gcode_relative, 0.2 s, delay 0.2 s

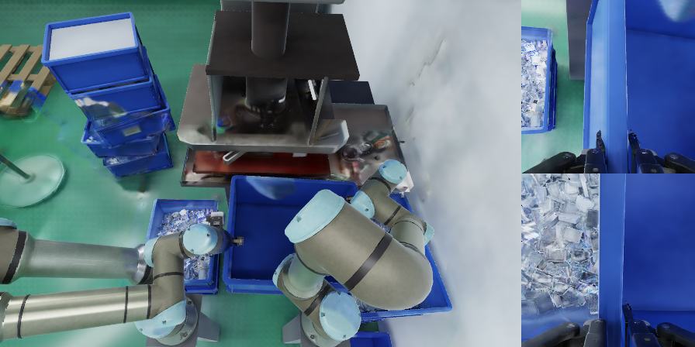R 399 -408 -50, 9 4 -99, 0 100 4, 14. L 240 76 -29, 30 -19 -94, -2 -98 19, 21. Camera -85 -12 935, 54 -2 -84, 1 -100 3

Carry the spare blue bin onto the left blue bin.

T1 G91 G1 X0.1 Y11.8 Z-1.9 A0.4 B0.0 C0.1 S0.0
T2 G91 G1 X-0.4 Y11.6 Z2.4 A0.5 B-0.1 C0.0 S0.3
